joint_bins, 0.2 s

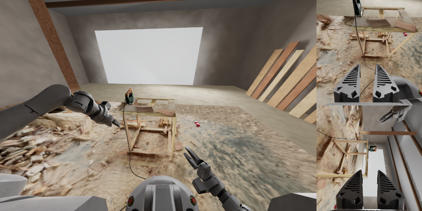R joints -107 -46 -20 -103 -62 -4 -38, 278 -170 771, 90 43 0, 0 0 100, 59. L joints 45 75 14 -110 -124 65 51, 418 361 892, 53 -4 -85, -7 -100 0, 59. Base. Camera -123 27 1338, 89 0 -46, -1 -100 0

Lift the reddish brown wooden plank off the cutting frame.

128 128 128 128 128 128 128 126 128 128 128 128 128 128 128 126 136 128 126
